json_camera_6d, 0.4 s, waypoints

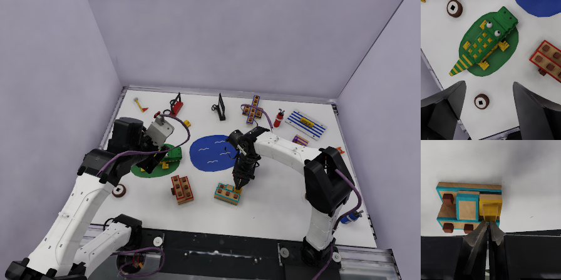R 109 172 868, -7 62 78, 95 28 -14, 0. L -204 43 749, 19 -15 97, 76 64 -5, 66. Camera 882, 3 -56 -83
{"right": {"position": [0.109, 0.172, 0.868], "rotation": [0.302, -0.732, 0.610, 0.951, 0.277, -0.139], "gripper": 0.000}, "left": {"position": [-0.204, 0.043, 0.749], "rotation": [0.618, -0.750, -0.235, 0.763, 0.645, -0.051], "gripper": 0.066}}

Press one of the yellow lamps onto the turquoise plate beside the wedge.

{"right": {"position": [0.109, 0.180, 0.880], "rotation": [0.302, -0.731, 0.612, 0.951, 0.276, -0.140], "gripper": 0.000}, "left": {"position": [-0.204, 0.042, 0.749], "rotation": [0.616, -0.749, -0.244, 0.764, 0.644, -0.048], "gripper": 0.068}}
